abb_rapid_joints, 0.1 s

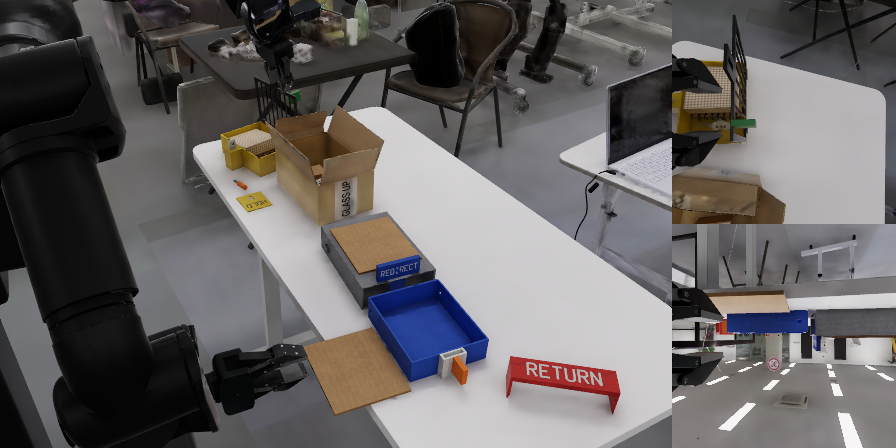R joints -9 -49 89 -109 -2 60 -85, 259 -234 53, 100 -5 1, -1 0 100, 31. L joints -87 63 -90 -72 131 60 57, 504 473 215, 21 26 -94, 25 -95 -21, 39. Camera 39 -869 761, 34 75 -56, 91 -42 0
T_ROB_R: MoveAbsJ [-9.2,-49.1,88.6,-109.0,-2.2,59.6,-85.4], vmax, fine, tool0;
T_ROB_R: g_MoveTo 30.8;
T_ROB_L: MoveAbsJ [-87.1,62.7,-89.9,-71.8,130.6,59.8,57.1], vmax, fine, tool0;
T_ROB_L: g_MoveTo 38.6;

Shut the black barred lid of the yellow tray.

T_ROB_R: g_MoveTo 30.1;
T_ROB_L: MoveAbsJ [-88.4,57.9,-89.1,-58.4,126.0,65.1,43.0], vmax, fine, tool0;
T_ROB_L: g_MoveTo 28.2;
